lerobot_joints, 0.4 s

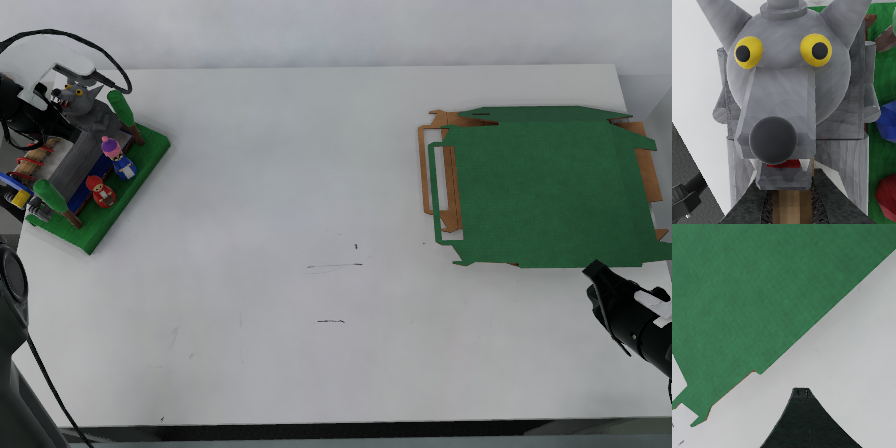R joints -15 50 -37 19 48 21, 226 -298 176, 64 11 -76, -53 -66 -53, 0. L joints 17 121 -113 -12 70 48, 485 409 139, 31 -3 -95, -44 -89 -12, 18. Camera 4 -3 850, 42 1 -91, 0 -100 -1
{"right_j1.pos": -15.3, "right_j2.pos": 50.0, "right_j3.pos": -36.5, "right_j4.pos": 19.3, "right_j5.pos": 48.1, "right_j6.pos": 21.0, "right_grip.pos": 0, "left_j1.pos": 16.7, "left_j2.pos": 121.2, "left_j3.pos": -112.9, "left_j4.pos": -12.1, "left_j5.pos": 70.0, "left_j6.pos": 48.0, "left_grip.pos": 20}

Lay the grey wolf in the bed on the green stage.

{"right_j1.pos": -15.3, "right_j2.pos": 50.0, "right_j3.pos": -36.5, "right_j4.pos": 19.3, "right_j5.pos": 48.1, "right_j6.pos": 21.0, "right_grip.pos": 0, "left_j1.pos": 16.1, "left_j2.pos": 120.8, "left_j3.pos": -112.4, "left_j4.pos": -11.9, "left_j5.pos": 69.7, "left_j6.pos": 47.5, "left_grip.pos": 0}
